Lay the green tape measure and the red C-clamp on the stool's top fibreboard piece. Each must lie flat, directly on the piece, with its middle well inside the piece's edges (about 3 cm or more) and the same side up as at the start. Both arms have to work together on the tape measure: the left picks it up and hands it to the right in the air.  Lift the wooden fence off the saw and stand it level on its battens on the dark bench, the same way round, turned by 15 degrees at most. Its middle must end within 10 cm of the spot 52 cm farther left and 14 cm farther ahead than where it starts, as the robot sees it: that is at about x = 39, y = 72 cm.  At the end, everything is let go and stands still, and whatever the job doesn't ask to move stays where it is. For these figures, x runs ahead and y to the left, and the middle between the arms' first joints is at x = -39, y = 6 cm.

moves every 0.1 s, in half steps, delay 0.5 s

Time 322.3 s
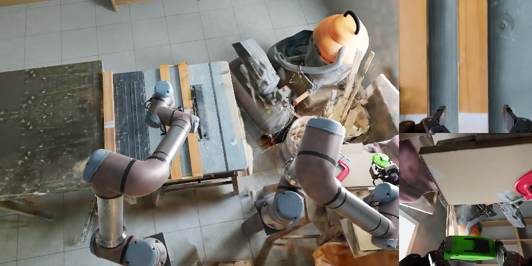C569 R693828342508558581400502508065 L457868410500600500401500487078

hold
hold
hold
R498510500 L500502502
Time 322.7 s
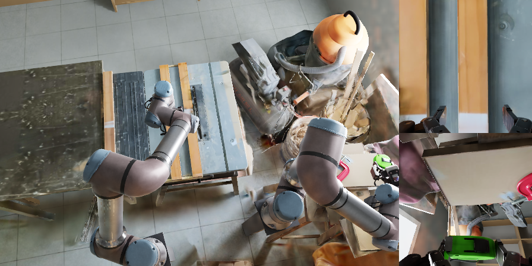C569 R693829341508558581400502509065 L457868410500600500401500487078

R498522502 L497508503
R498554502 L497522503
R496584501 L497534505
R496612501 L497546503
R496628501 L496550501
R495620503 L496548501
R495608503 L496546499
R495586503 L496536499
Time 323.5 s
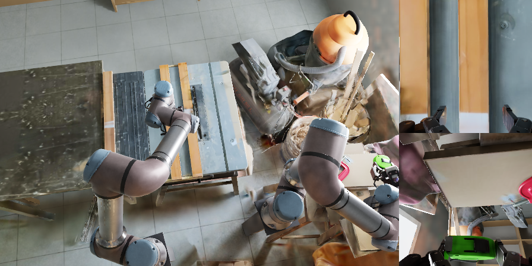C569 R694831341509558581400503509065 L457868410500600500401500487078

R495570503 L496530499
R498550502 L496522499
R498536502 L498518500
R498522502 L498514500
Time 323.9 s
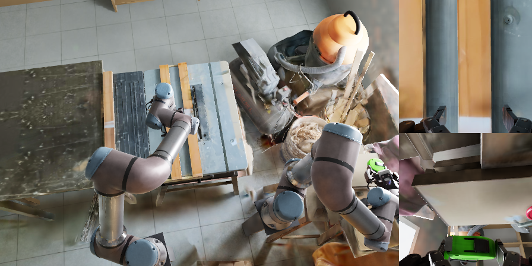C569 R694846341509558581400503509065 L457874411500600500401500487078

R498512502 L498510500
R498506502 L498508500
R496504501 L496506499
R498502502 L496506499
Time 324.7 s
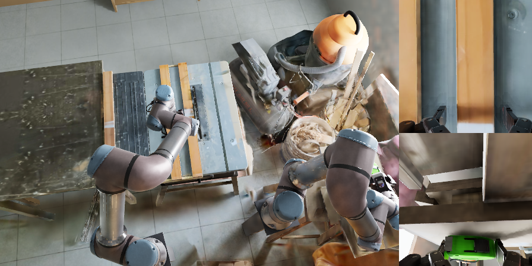C569 R694855341509558581400503509065 L457877411500600500401500487078

hold
hold
R500500500498500500516 L500498500500500500460
R500500500498500500516 L500498500500500500460
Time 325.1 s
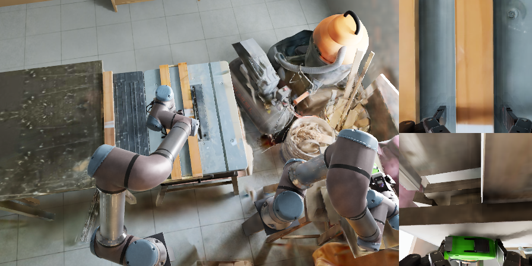C569 R693856341508558581400502509065 L457878411500600500401500487078

R500500500498500500516 L500498500500500500460
R500498500500500500516
R500490500500500500514 L500498500500500500460
R500482500 L500498500500500500460
R500470500 L500498500500500500460
R500462498 L500498500500500500460
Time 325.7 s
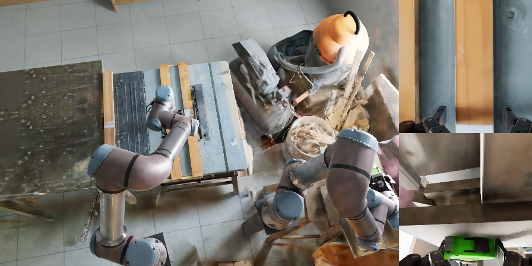C569 R693856341508558581400502509066 L457878411500600500401500487061

R500456498 L499496504
R500454500 L501492506
R500452498 L500486508504500499490
R502450498 L498480508506500499490
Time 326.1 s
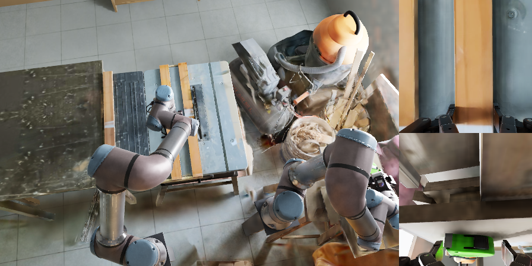C569 R693854341508558581400502509080 L457878411500600500401500487052

R502450498 L499472506510500500490
R502450498 L497468503512500501490
R502450498 L498464502514500501490
R502450498 L499462504514500503490
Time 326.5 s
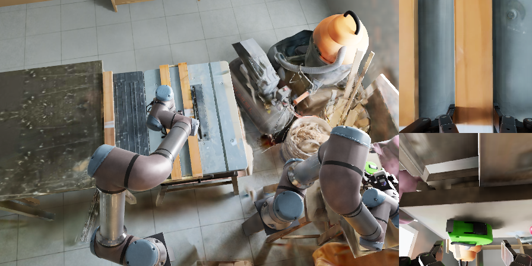C569 R693850341508558581400502509080 L456878411500600500401500487052

R500450500 L499464496512500503490
R500450500 L501466488508500502490
R500450500 L500468482506500501490
R502450498 L499468475
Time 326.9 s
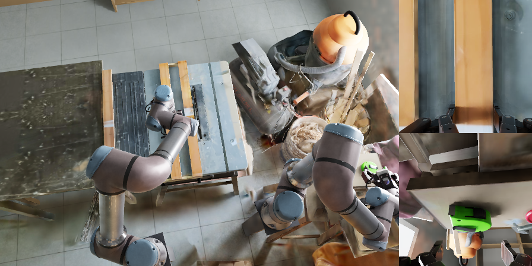C569 R693843341508558581400502509080 L456875411500600503401500487052

R502454498 L499466475
R502456498 L499462479
R502468498 L497464485
R500478498 L496468491
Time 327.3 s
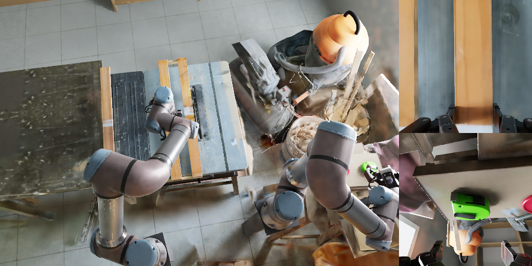C569 R693838341508558581400502509080 L456871410499600507401500487052

R500486500 L495472493498500500490
R500492500 L497476495
R502496498 L497480497
L496480501
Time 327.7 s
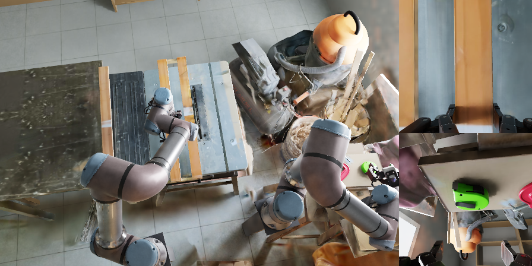C569 R693832341508558581400502509080 L456866407499600507401500487052

L496482501
L496484501
L496484501
L498486502
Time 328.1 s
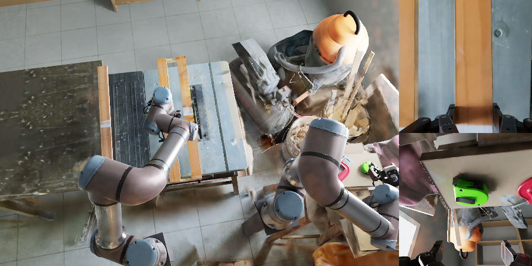C569 R693831341508558581400502509080 L455863406499600506401500487052

L498488502
L498488502
L498490502
L498490502
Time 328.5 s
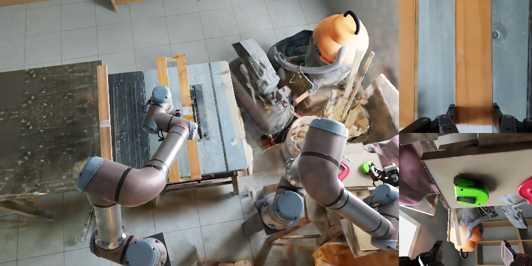C569 R693830341508558581400502509080 L455862406499600506401500487052

L497492503
L497492503
L497490503
L498490502
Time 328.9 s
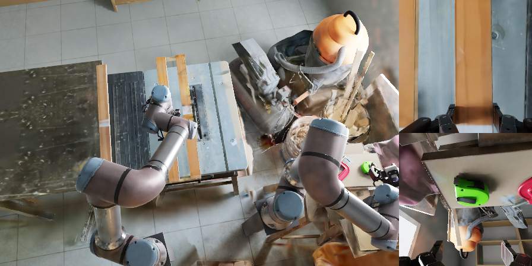C569 R693831341508558581400502509080 L455860406499600506401500487052

L498490502
L498490502
L498490502
L498490502
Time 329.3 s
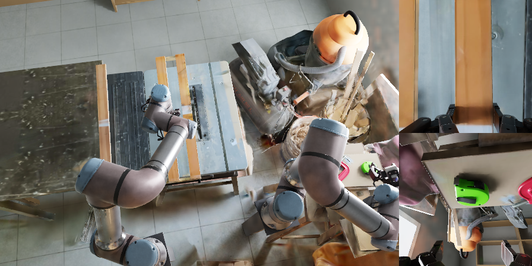C569 R694831341508558581400502509080 L454860406499600506401500487052

L498492502
L500494502
L499496504
L499498504
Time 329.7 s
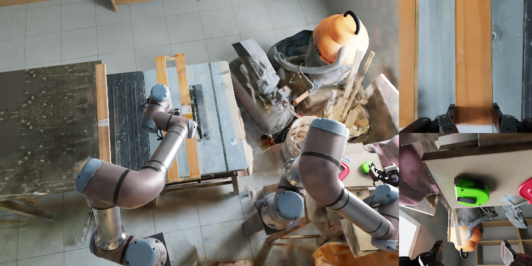C569 R694831341508558581400502509080 L454859406499600506401500487052

hold
hold
hold
hold
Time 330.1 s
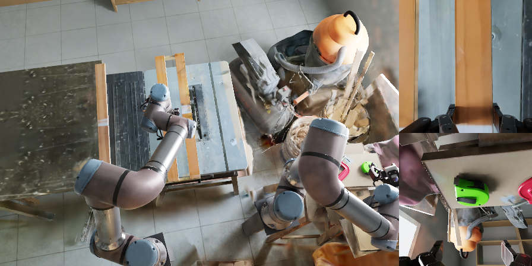C569 R693831341508558581400502509080 L454858406499600506401500487052

hold
L494496499498500500490
L488492497
L466482494494500499490
L448474492494500499490
L420470492494500499490
L397472493
L364482494494500499490
L337490494
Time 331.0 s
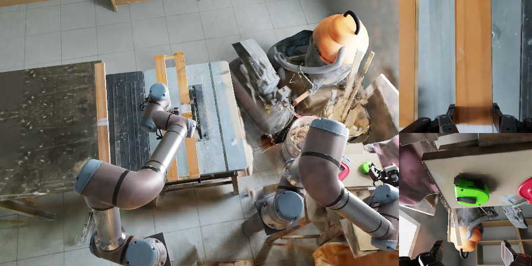C569 R693831341508558581400502509080 L453857406499600506401500487052

L313496495
L296500495
L288504495496500501490
L282506496
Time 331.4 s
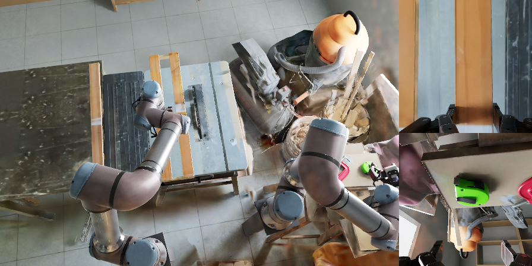C569 R693831341508558581400502509080 L443854406500600504401500487052

L280506495494500501490
L278506495
L276506495
L276508495494500499490
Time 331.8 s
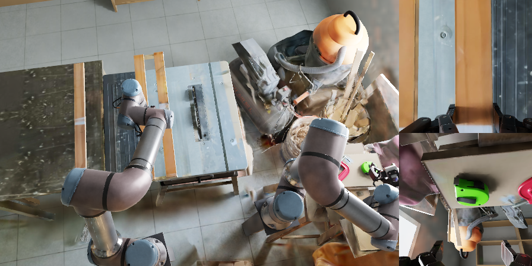C569 R693831341508558581400502509080 L423853405500600503401501487052

L276508495
L276508495
L278508495496500499490
L278508495
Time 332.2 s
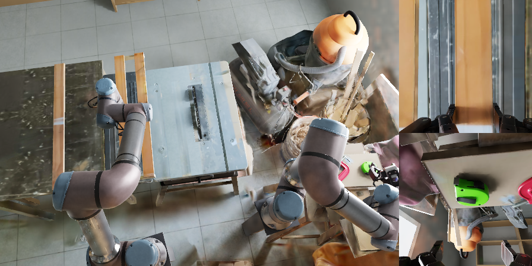C569 R693831341508558581400502509080 L394854405500600501401500487052

L284508494494500499490
L292508494
L315510495
L335514496
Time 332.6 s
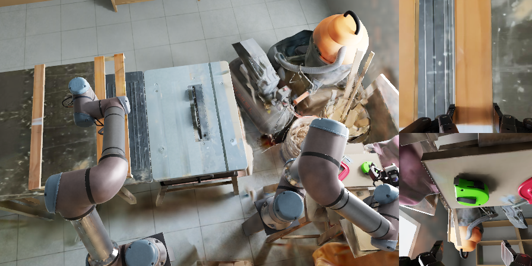C569 R693831341508558581400502509080 L367854405500600499401500487052

L368524495
L392534496
L425548495
L451562497
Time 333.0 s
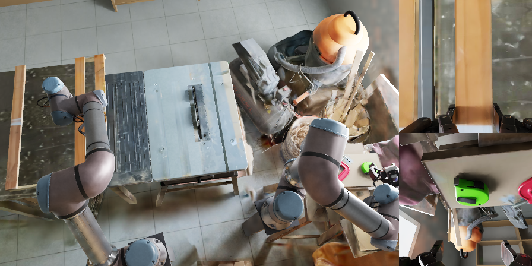C569 R693831341508558581400502509080 L344855405501600498401501487052

L472566498
L486566499
L492558498
L497552497
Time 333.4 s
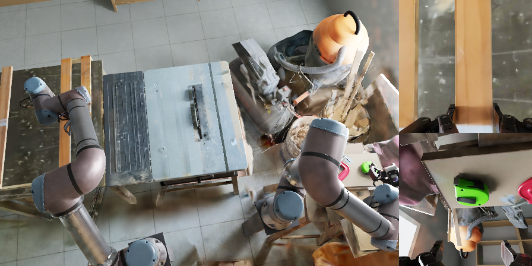C569 R693831341508558581400502509080 L327857405501600497401501487052

L498542498
L500532498
L501524496
L501516496
